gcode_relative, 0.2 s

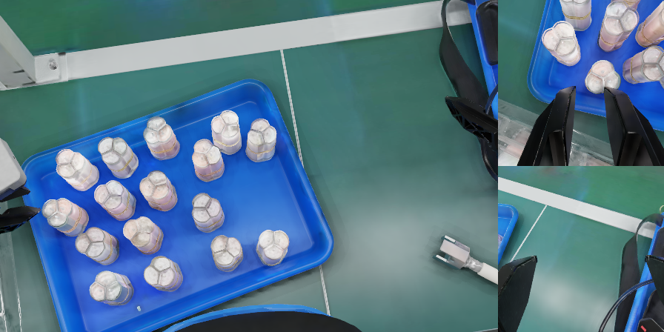R 296 -264 181, 72 35 -60, 40 -92 -5, 82. L 260 225 110, 23 -46 -86, -90 -43 -2, 21. Camera 101 6 707, 27 -4 -96, -14 -99 0

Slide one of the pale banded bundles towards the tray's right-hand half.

T2 G91 G1 X-6.7 Y1.5 Z-7.3 A2.2 B2.4 C-3.6 S19.6
